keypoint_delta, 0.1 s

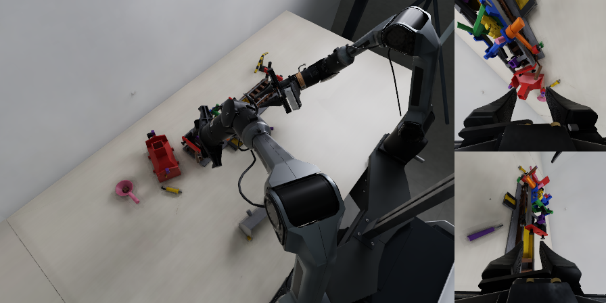R 114 714 639, -88 45 -17, -48 -77 43, 31. L -76 650 421, -46 86 22, 23 36 -90, 55. Camera 797, 0 85 52, 100 0 0

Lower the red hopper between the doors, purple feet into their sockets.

R500500500502503498498496502 L477497500526509509497502494
